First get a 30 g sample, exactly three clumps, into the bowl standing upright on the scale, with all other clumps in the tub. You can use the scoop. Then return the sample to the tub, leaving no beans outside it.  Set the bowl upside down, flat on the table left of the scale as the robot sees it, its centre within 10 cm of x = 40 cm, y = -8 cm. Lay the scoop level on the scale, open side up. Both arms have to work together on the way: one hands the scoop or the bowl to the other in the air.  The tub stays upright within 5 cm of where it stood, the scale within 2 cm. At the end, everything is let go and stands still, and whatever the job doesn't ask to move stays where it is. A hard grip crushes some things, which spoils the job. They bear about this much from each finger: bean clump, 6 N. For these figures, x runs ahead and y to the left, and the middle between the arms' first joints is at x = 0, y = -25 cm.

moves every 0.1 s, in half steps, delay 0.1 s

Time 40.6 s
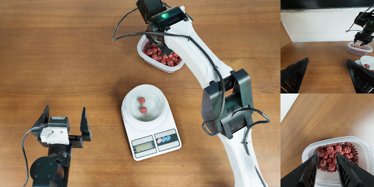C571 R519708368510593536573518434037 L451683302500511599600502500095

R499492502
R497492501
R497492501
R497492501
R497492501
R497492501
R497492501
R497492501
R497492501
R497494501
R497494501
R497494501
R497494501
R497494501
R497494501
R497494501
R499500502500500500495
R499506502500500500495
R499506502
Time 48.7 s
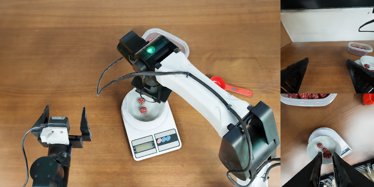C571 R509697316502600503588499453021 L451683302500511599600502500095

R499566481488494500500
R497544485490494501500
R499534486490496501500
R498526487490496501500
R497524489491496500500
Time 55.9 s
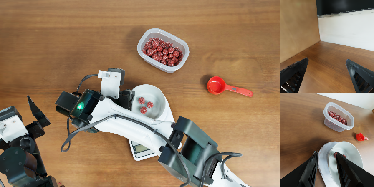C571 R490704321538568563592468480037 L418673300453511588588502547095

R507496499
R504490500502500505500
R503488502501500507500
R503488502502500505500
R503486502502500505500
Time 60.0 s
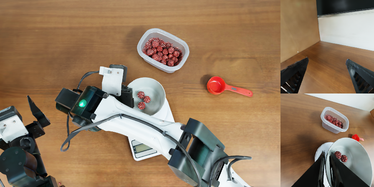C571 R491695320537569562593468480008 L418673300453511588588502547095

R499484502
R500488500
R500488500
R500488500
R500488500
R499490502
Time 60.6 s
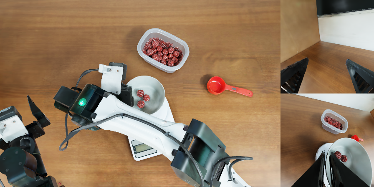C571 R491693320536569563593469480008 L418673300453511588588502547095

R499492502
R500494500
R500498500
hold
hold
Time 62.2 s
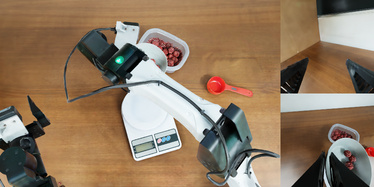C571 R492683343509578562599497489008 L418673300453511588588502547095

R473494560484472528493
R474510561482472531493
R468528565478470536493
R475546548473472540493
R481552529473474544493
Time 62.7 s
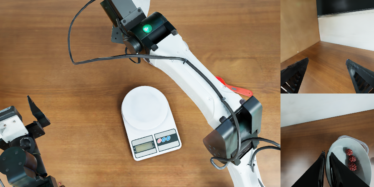C571 R493672358485579560598521497008 L418673300453511588588502547095

R484554507472478549493
R491552488470478549493
R496526482474482554493 L522504517495516502500
R503504483476486558493 L545506535492532502500
R505498482475486560493 L563506547488544505500
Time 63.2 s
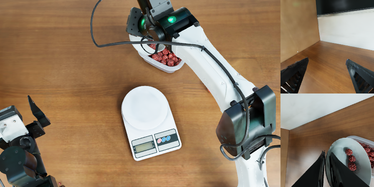C571 R496679364460577550588547498008 L419673300455512588589503545095

R507502483475486560493 L575506554488552505500
R508510482474486559493 L581504555489554507500
R509512480474484559493 L582506554489556507500
R512510479473484560493 L583506552489556507500
R515508478473484560493 L584504550490556506500
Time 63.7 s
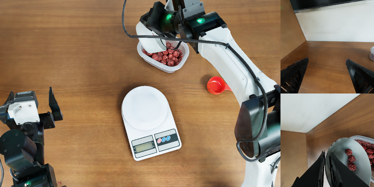C571 R503678368437562545568573493008 L431675311483520596598508516095

R511506476475484557493 L585502548490558506500
R510504474475482552493 L585502548490558506500
R509504473477482549493 L586502547492558507500
R510506474477482549493 L587500545492558507500
R513514473476484546493 L585500541494558506500
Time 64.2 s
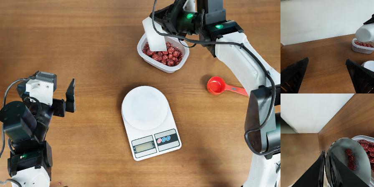C571 R509677370420543542542590489008 L445678323515531594598509481095

R513522473474482542493 L585498541494558506500
R513528473473482540493 L586506539490558506500
R514534476474482538493 L585506537490558506500
R516550477470482536493 L583504536493556505500
R516564479464482535493 L583504536494556503500
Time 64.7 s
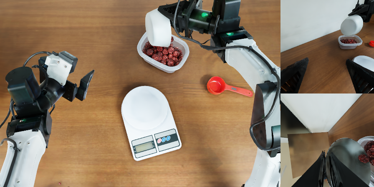C571 R514671371411521540518598490008 L459680334544540581586509449095

R516576479461482533493 L583504536494558503500
R519580479461482533493 L581504535494558503500
R509564475453480526493 L581500535494558503500
R502554476444476517493 L580500534496558502500
R492536477445472512493 L581500535497558501500
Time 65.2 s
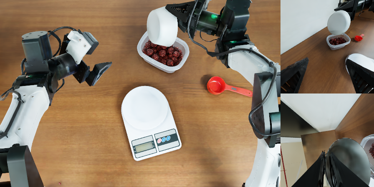C571 R519672372407507536499598479008 L473682345566549557564503423095

R488512484455472511493 L583504536497558501500
R488508493466474511493 L582508530500548500500
R490518494472476509493 L574510524505538498500
R489534496473478508493 L564512513502528497500
R490542494474480506493 L553514507498522495500
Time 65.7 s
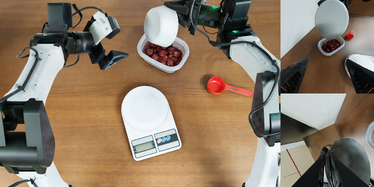C571 R517668372404508527496591458008 L488685354578553533539501408095

R491542492478482506493 L544514504496518495500
R492540491484484505493 L530510496496514495500
R493542492486484504493 L526510494498510496500
R494542490489486503493 L525510493496508495500
R494544490490486501493 L528512495496506495500
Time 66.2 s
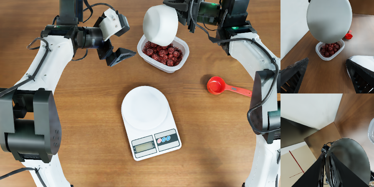C571 R516667373403508524495588452008 L493686356580553528532501405095

R494546490490486501493 L528514495496506495500
R494544490492486502493 L527514497496504495500
R496538491495488502493 L525516496493504496500
R498520492497492501493 L522516494491502495500
R499504493 L516514493491502495500
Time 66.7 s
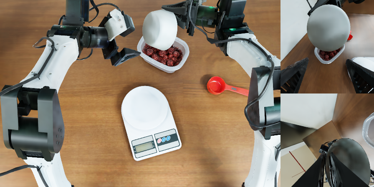C571 R516673372402508519497585448008 L497688357581552527530503405095

R500500496 L511510493493502496500
L509510492492502498500
L509510492493502496500
L509510492493502496500
L508510493493502496500
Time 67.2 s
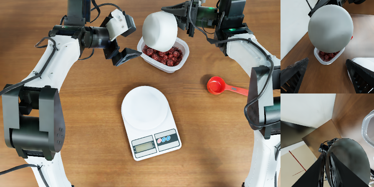C571 R516673371402508517498585448008 L497688357581552526530502405095

L508506493495502497500
L506504494
L503500495
hold
hold
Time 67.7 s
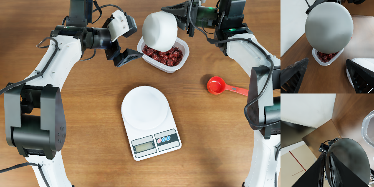C571 R516673371402508517498585448008 L498689356582552525529500404095

hold
L510500499
L522496501501498498500
L531492506
L529492505
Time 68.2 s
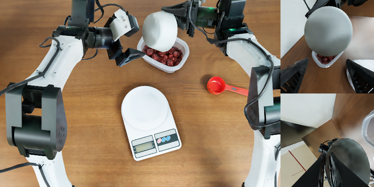C571 R516673371402508517498586448008 L501688357583550525529500404095

L519496506
L514488512501494503500
L512478519502494504500
L511474520504494505500
L510472519504496505500
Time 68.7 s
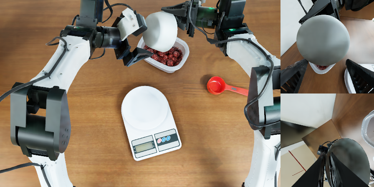C571 R516673371402508517498585448008 L506686356583550523528498404095

L502484513502496504500
L500488512504496505500
L500492509504496505500
L500492509505498503500
L499492511505498503500
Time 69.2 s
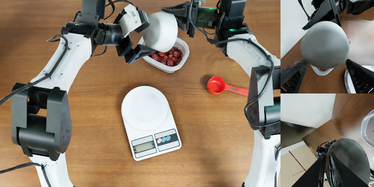C571 R516673371402508518498585448008 L507685357583551524529497404095

L499490511505498503500
L500492509
L499496506
L498498503
hold
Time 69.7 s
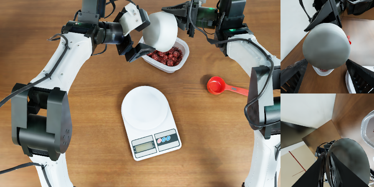C571 R516673372402508518497585448008 L507684358582551525530499405095

hold
hold
hold
L500500500500500500495
L500500500500500500495
L500500500500500500490
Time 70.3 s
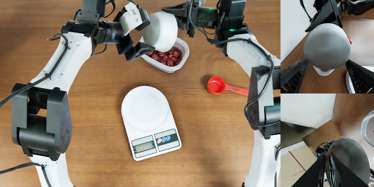C571 R516673372402508518497585448008 L507684358582551526530500405092

L500500500500500500490
L500500500500500500490
L500500500500500500495
L500500500500500500495
L500500500500500500495
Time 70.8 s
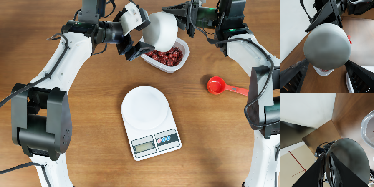C571 R516673372402508518497585448008 L507683358582551526530500405090

L500500500500500500505
hold
hold
R500498500500500500529
R500498500500500500529
R500498500500500500519
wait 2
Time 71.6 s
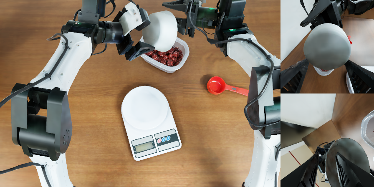C571 R516673372402508518497585448035 L507684358582551526530500405090

hold
R524504507
R548512513
R574518512498500495500 L479494493496502511500
R585522509498500487500 L460490486492502526500
R569514488505500475540 L445496492501504535500
R549500475515498465540 L436510498507504541500
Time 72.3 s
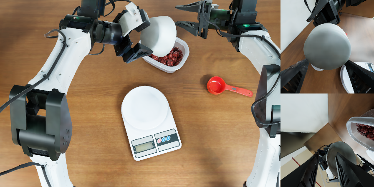C571 R527680372403516519499575434046 L505683354578559519529493404090

R537490468525496457528 L425530499505504544500
R535482474532496452510 L418540499501502547500
R541488480530498448505 L418544499501504547500
R548504481521502447500 L419546497498504547500
R550514478513502445500 L417544496498504547500
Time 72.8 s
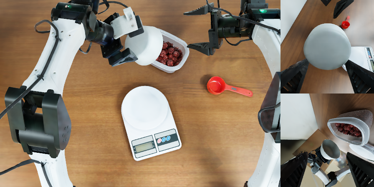C571 R534683362411543516520567429083 L493686350560579514526497404090

R552518474504504445500 L415544495498504547500
R553520472501506445500 L413544492497504549500
R551520471498506446500 L413544492496502548500
R549524466494506446500 L412544489493502549500
R549534459488508445500 L410542488493502549500
